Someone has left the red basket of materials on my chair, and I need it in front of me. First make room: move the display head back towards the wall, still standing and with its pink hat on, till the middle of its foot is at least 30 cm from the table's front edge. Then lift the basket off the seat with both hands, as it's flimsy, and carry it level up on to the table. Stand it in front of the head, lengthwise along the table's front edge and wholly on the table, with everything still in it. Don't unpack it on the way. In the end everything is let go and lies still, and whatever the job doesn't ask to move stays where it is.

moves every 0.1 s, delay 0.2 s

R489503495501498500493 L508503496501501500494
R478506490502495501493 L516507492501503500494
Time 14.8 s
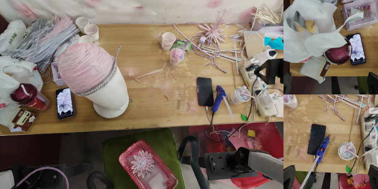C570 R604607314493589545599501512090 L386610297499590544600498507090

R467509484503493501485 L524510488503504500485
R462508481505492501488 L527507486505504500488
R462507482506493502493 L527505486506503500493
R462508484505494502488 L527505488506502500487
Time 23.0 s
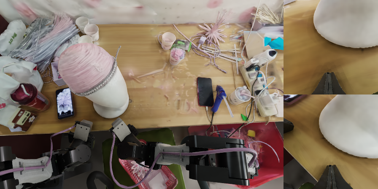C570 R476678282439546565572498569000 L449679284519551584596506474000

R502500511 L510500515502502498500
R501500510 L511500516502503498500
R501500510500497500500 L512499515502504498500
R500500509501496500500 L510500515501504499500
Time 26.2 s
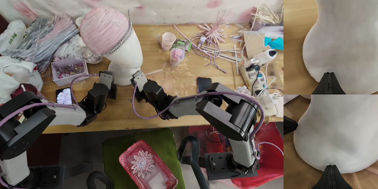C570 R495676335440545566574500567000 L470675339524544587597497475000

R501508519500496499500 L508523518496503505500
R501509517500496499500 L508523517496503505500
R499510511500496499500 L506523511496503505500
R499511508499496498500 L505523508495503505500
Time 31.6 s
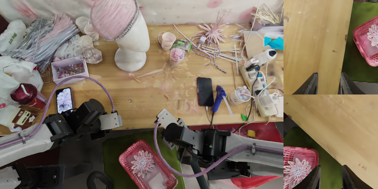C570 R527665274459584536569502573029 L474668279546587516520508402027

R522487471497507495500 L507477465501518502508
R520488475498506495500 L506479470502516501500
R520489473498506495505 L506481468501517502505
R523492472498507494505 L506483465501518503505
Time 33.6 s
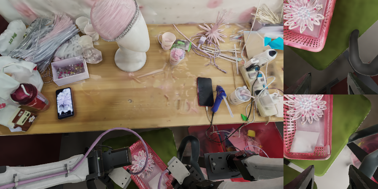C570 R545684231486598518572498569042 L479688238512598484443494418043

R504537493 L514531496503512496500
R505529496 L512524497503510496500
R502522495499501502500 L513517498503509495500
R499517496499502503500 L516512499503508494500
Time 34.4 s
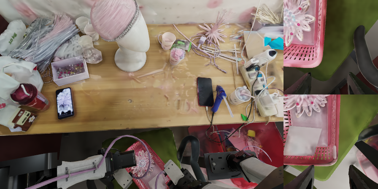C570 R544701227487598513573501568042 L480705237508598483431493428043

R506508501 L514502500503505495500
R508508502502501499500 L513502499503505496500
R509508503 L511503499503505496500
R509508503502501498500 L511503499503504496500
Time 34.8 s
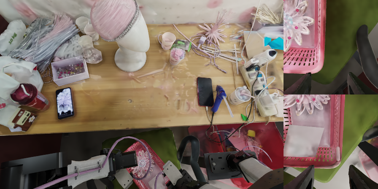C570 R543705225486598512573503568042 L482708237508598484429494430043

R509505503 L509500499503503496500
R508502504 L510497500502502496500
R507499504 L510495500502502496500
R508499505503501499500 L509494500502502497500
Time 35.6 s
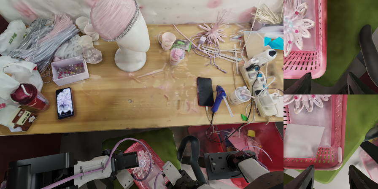C570 R543707225486598511573503568042 L483710237508598484427495432043

R505498505 L504496501
R501497503 L503496501
R499497502 L502496501
R498497501 L502496500
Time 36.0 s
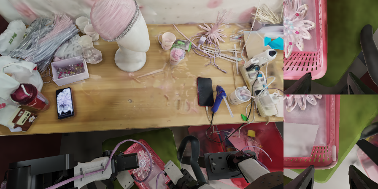C570 R546707226488599513574500567042 L483710236509599486426497433043

R497498500 L501496500
R497498499 L501497500
R498499499
hold
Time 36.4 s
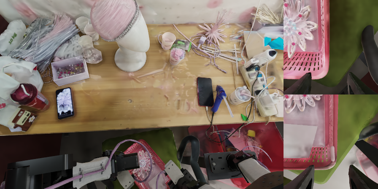C570 R546707226488598514574499567042 L484709237510598486426498433043

L498501499
hold
hold
hold
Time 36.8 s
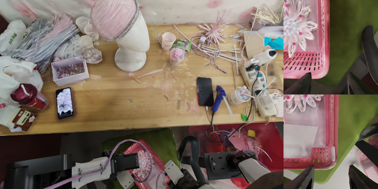C570 R546707226488598514574500567042 L484709237510599486426498433043

hold
R494511507 L503511501
R489522515 L505522503499501500500
R486532520500501500494 L507532503499501501494
R486536521500501500494 L506539503499502502494
R486526511499499502495 L504531502499502501494
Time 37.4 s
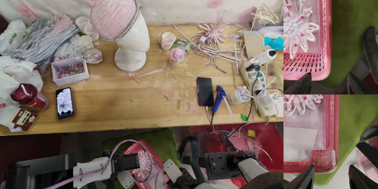C570 R544711230490598515575498566040 L485712237511598486426499433041

R486521504498497504500 L504526502
R488521501498497504500 L504524502
R492523501499498502500 L503527502
R495523501 L500527502
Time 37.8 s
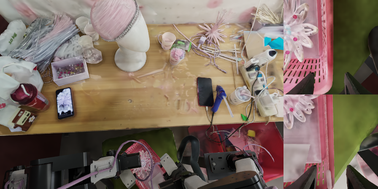C570 R542717233489598515576499565036 L486719237510599486425498434036

R495519500 L499524502
R496514501 L500518502
R498513501 L500516502
R499513502 L499516502
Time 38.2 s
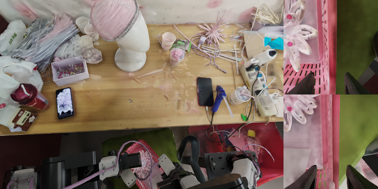C570 R541723233488598515575500566036 L487724237510599486424498435036

R500515502 L497519502
R501515502 L496520501
R501515502 L496519501
R501511502499500500494 L496516502499500502494
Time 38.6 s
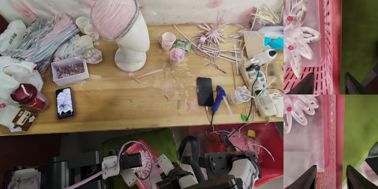C570 R540725232487598514575500566036 L488727237511598486424499435036

R501509502499500500494 L497513502499500502494
R502507502499500499488 L496511501499500502488
R503507503499500499488 L495511501499500502488
R504507503500500498488 L494511501499500502488
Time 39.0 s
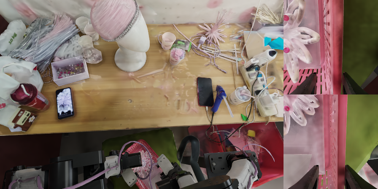C570 R540727232486598514575501566029 L488728237511598486424499435028

R504507503500500498488 L494511501499500502489
R503506502499499499490 L494509501499500502491
R501503500499499500493 L497505501499500501493
R500501499499499500495 L501501500499500500495
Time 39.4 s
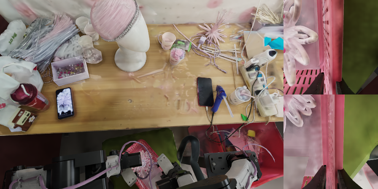C570 R541728233488598515575499566008 L486730237509599486424498435008

R500500498499499500495 L501501499499500500495
R500500498 L501501500499500500495
L501501500499500500495
R500500498499499500504 L501500500499500500504
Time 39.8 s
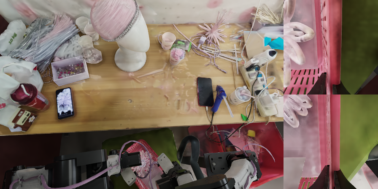C570 R541728234488598515575499566005 L486730238509599486424498435006

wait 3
L502500500
L502500500
L502500500
L502500500
R499494500 L502494500
R499487500 L502487500
R499473501500498500500 L502473497500498499500
R497459501500496500500 L501459495500496499500
R494441503501492501500 L497439489500492500500
R492431504501488501500 L494427483500488502500
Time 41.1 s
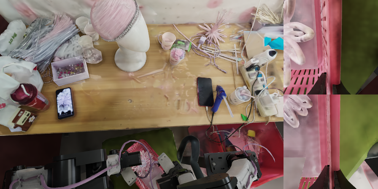C570 R542725234489599513575500566004 L487729238511598485424498435006

R492426506502485501500 L493422481500484502500
R492425508502483501500 L494421481501483502500
R491425511503483501500 L493422484501483502500
R491425512503482500500 L493423486502483502500
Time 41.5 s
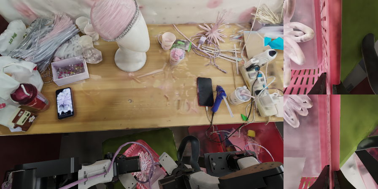C570 R541703234487599510568501574004 L486706232512598485432497427006

R489424512503483500500 L493422489502483501500
R489423513503483500500 L494421489502483501500
R489422514502484500500 L494421491501483501500
R488421515502483501500 L495420492501483500500
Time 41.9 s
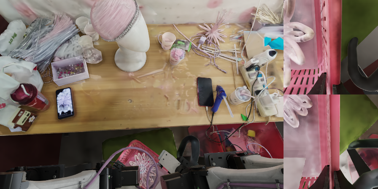C570 R538681238486599509556501583004 L485684228513598488443497418006

R486421522502482501500 L494422499501483500500
R483422529502481502500 L493423505502482499500
R480432542501481503500 L492433518502481499500
R477441551501480504500 L491443527502481499500
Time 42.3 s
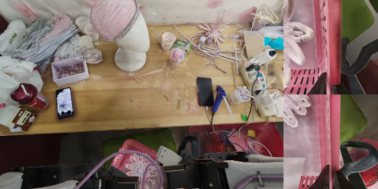C570 R535660244487599506543500590005 L484662226513599490456496410006

R477459552502483505500 L491460533501484498500
R477472547502484505500 L490473532501486498500
R478481543502487505500 L491481529501488498500
R482483529502490505500 L493484520501491498500
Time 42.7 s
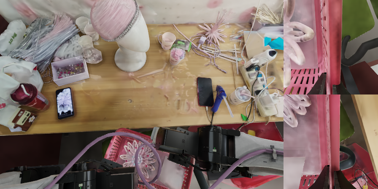C570 R531648260487599503530501595004 L483650235514599493470497405006

R483486529502491505500 L494486522501492497500
R483488532502492505500 L493488525501493497500
R481489539502491505500 L493489531501492497500
R484489528502492505500 L494489523501494497500
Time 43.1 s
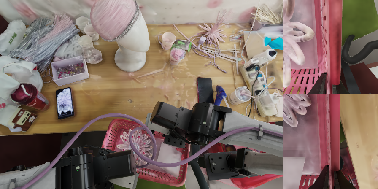C570 R527647273487599502521501598004 L481649243514599494479498402006

R484489528502492505500 L495490523501493497500
R484490531502492504500 L496491524500493497500
R483490540502491504500 L495492531500492497500
R486490529502492504500 L497492523500493497500
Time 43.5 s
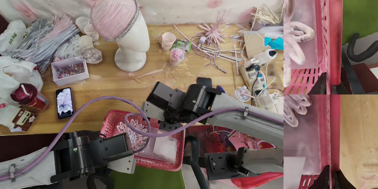C570 R523647282485599501516501599004 L479649251514599496484498401006

R488490528502492503500 L500492523500493497500
R488489531502492503500 L500493524500493497500
R485490539502490503500 L498493531500492497500
R488490528502492503500 L499494523500493497500
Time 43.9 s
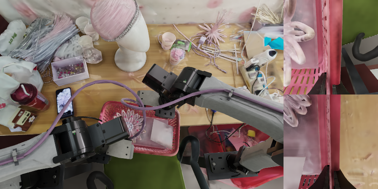C570 R520648293484599500511502599004 L477649259514599497490498401006

R488490527502492503500 L500494522500494497500
R489489529502492502500 L500494524500493496500
R486490539502491502500 L499494531500492496500
R489491527502493503500 L499495523500494497500
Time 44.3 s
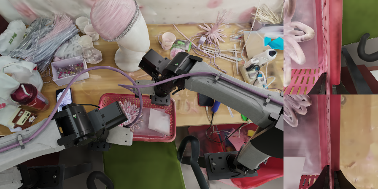C570 R516649305484599499504502600004 L475650268514599497496498400006

R491491525502493502500 L501495522500494497500
R492490523502494502500 L502494520500495496500
R490489527502493502500 L501494523501494496500
R491491521502494503500 L500496519501495497500
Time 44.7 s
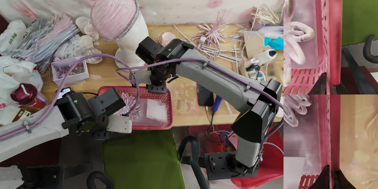C570 R513651315484599498498502600004 L474651277514599498502498400006

R494492516501495502500 L502497516501496496500
R497492513501497502500 L503496514501497496500
R497492512502497502500 L503497513501498496500
R498493508501498502500 L503496511500498497500
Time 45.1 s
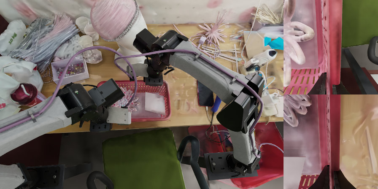C570 R510653322484599497495502600004 L473653282514599499505498400006

R497492508502497502500 L503496509500498496500
R497491508502498503500 L503495509500498496500
R496491507502498503500 L502495508500498496500
R496492508502498502500 L503495508500498496500
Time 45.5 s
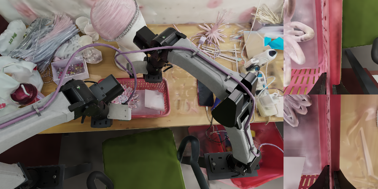C570 R510654326484599497494502600004 L473655285514599499505498400006

R496490506502497503500 L503494507500498497500
R497489504502497502500 L503493504500498497500
R498488500501498502500 L503492502500498497500
R497487500502498502500 L502491501500498497500
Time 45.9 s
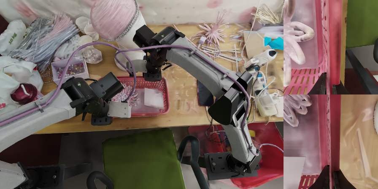C570 R510655327484599497494502600004 L473656287514599499505498400006

R496487500502498503500 L503491500500498497500
R496487500502498503500 L503491500500498496500
R497488500502498502500 L502491500500498497500
R496489499502498502500 L502492500500498497500
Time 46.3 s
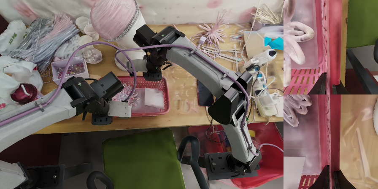C570 R510655328484599497494502600004 L473656287514599499505498400006

R496490499501498502500 L501493500500498497500
R495493498501498503500 L500495499500498498500
R495494498501498503500 L500495499
R495496498 L500497499
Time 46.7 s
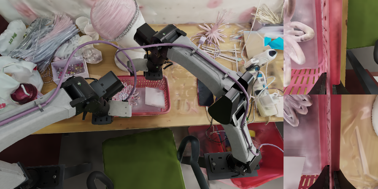C570 R511654328485599498494501600004 L474655288515599499505498400006

R495496498 L500497499
R496496498 L500497500
R497496499 L500498500
R498496499 L501498501
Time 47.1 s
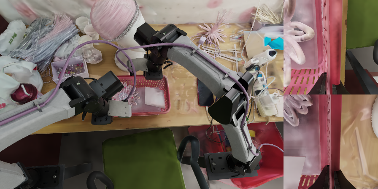C570 R510654328483599497493502600004 L473655287515599499506498400006

R499495500 L502499502
R499496500 L502499502
R499497500 L502500502
R499498500 L502501502
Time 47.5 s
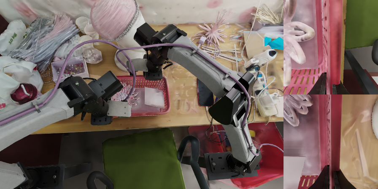C570 R510653327482598497492501600005 L473654287515599499507498400006

L502501502
L502501502
L502501502
L502501502
L502501502
L501501501
L501501501
hold
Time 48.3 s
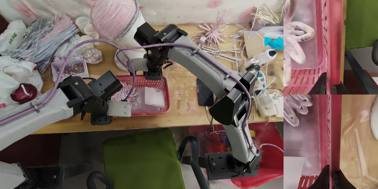C570 R510653328482598498492501600005 L473654287516599499507498400006

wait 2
R499502499 L501504501
R499505499 L501507501
R499506499 L501507500
R499507499 L501508501
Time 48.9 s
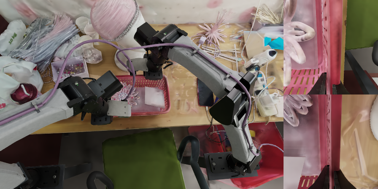C570 R510653328483598498492500600005 L474655287516599499507498400006

R499508499 L501509501
R499507499 L501508501
R500508499 L501509501
R500509499 L501510501
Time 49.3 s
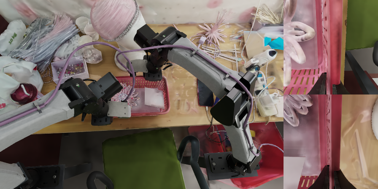C570 R510655328482598499492500600005 L473657287516599499507498400006

R500508500 L501509502
R500509500 L501509502
R500510500 L501511502
R500510500 L501511502
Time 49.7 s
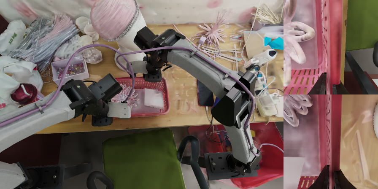C570 R510657327482598499492499600005 L473658287517599499507497400006

R500513499 L500512502
R500500500500500500500 L500500500500500500500
hold
hold
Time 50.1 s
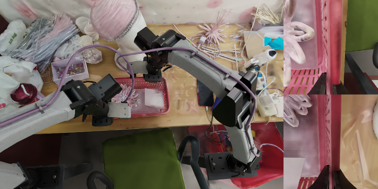C570 R510657328482598500492498600005 L474659287518598498507497400006

hold
R500500500500500500535 L500501500500500500534
R500500500500500500535 L500501500500500500534
R503503500499502499521 L497501499501502503521
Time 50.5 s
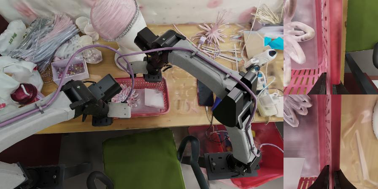C570 R509656327481598500489497599017 L475659287521598498509496401018

R512512505497506496500 L494503493501504506500
R516519506496507494500 L493503493501505506500
R514519504496506494500 L492503494501504506500
R514510503495505494500 L491494496501504505500
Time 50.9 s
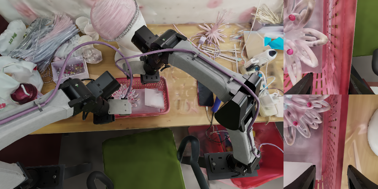C570 R506652326476597502486494599038 L475658288523597499512496401039

R512501500495504495500 L491485498501503503500
R513482497495504499500 L490468499501501499500
R515466494495504503500 L489454500502499495500
R527455485495507509505 L477446497503495490506
